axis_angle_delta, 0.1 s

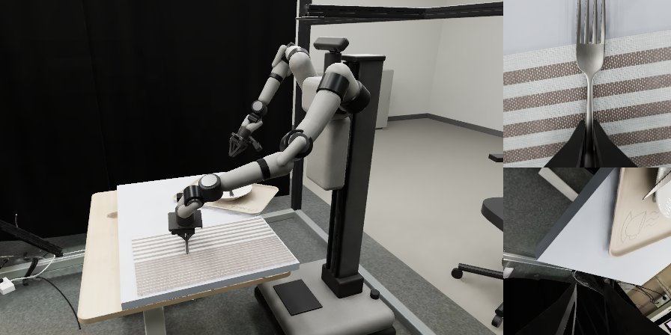R 263 -357 110, 54 5 -84, 60 68 43, 24. L 568 141 16, -5 -41 -91, -99 13 0, 7. Camera 709 1176 627, -31 -89 -34, -94 33 0

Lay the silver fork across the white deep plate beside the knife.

right rotation: -0.43 -0.58 -0.69 0.1; gripper: 2.4
left position: 0.0 0.1 0.9; rotation: 0.59 0.77 -0.24 0.1; gripper: 0.0
